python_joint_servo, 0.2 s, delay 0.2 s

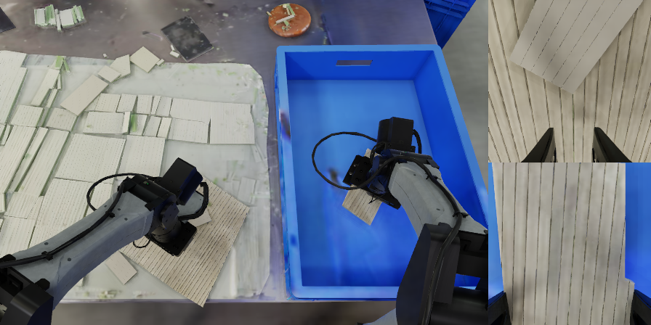R joints -11 100 60 -34 6 19, 350 -335 43, 26 -15 -96, -51 -86 0, 79. L joints -31 96 58 -53 0 2, 232 108 41, -2 1 -100, -56 -83 0, 26. Camera 53 -40 810, 42 -1 -91, -2 -100 0
right.servo_j([-0.194, 1.748, 1.048, -0.589, 0.099, 0.333])
right.gripper.move(0.079)
left.servo_j([-0.549, 1.678, 1.007, -0.923, 0.000, 0.040])
left.gripper.move(0.026)

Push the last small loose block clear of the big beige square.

right.servo_j([-0.190, 1.789, 1.098, -0.603, 0.102, 0.342])
right.gripper.move(0.075)
left.servo_j([-0.552, 1.681, 0.998, -0.907, -0.002, 0.035])
